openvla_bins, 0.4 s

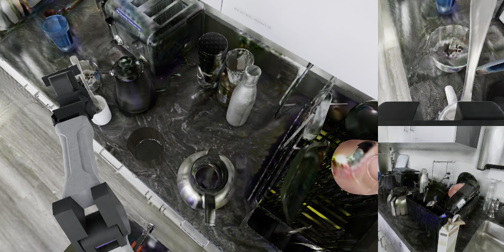R -328 -50 814, -35 -27 90, 88 -42 22, 9. Camera 782, 1 -44 -90

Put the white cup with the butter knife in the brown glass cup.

133 123 100 130 127 128 0
